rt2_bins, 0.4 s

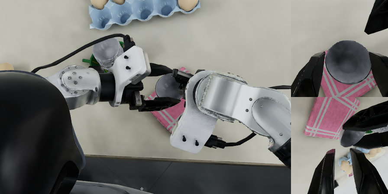R 250 -85 107, 41 42 -81, 14 85 51, 19. L 264 -45 81, 27 -82 -51, -95 -32 2, 56. Camera -17 -195 727, 36 27 -89, 12 -96 -24

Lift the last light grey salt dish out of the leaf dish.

0 128 128 128 128 128 128 191 128 128 128 128 128 128 116
